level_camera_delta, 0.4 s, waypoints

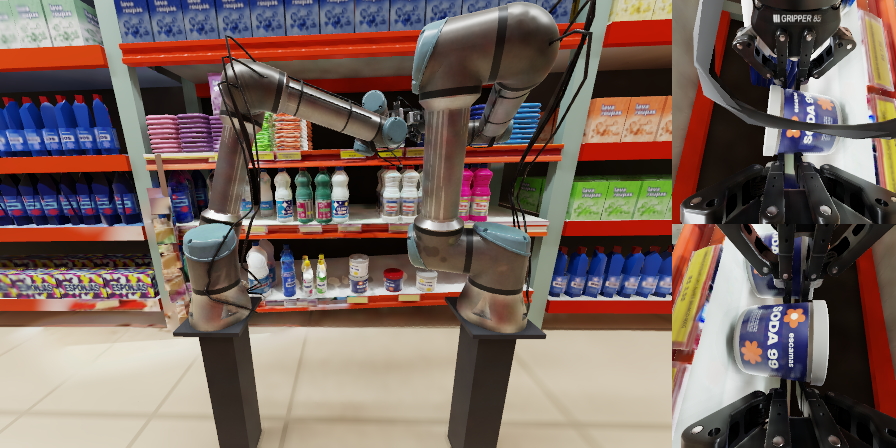R 326 -123 1156, -25 22 94, -4 -98 21, 16. L 211 -127 1134, 28 18 94, 5 98 -20, 15. Camera 277, -1 25 97, 100 2 0

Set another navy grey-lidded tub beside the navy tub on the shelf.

R496504502501499500499 L502507503500501500501
